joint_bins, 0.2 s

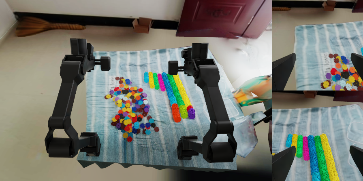R joints 3 70 74 -45 1 -1, 350 -211 285, 75 3 -66, 6 -100 2, 83. L joints 0 69 74 -44 1 1, 352 229 299, 78 -2 -63, -2 -100 0, 86. Camera -184 8 862, 55 2 -83, 3 -100 0

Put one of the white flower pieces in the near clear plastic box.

153 138 125 125 135 124 225 134 126 126 128 133 132 255
